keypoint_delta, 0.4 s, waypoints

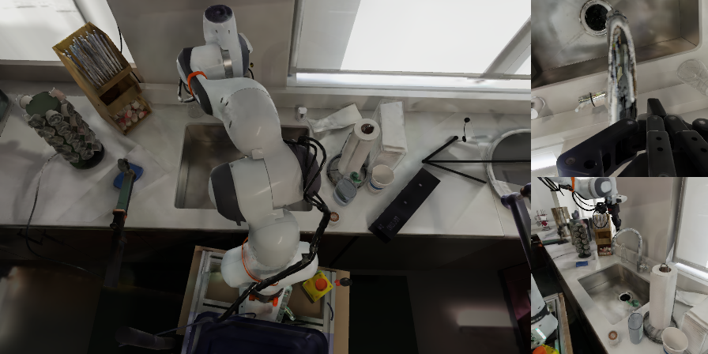R -122 913 783, -4 99 16, -96 -8 25, 0. Camera 1278, 1 90 44, 100 -2 0

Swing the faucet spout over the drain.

R524499493502500500493499502
